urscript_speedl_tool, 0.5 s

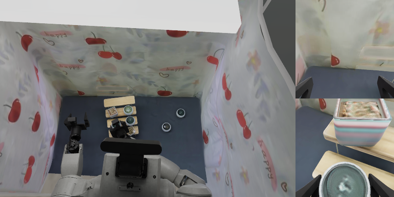R -193 1345 427, -43 53 73, 87 0 50, 63. L -410 1238 454, -7 20 98, 100 -1 8, 89. Camera 1486, 1 91 41, 100 -1 0

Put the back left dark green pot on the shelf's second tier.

speedl(in_tool([0.007, 0.002, 0.024, -0.01, -0.01, -0.01]), a=5) # right
rq_move(32) # right
speedl(in_tool([0.000, 0.000, 0.000, 0.00, 0.00, 0.00]), a=5) # left
rq_move(0) # left
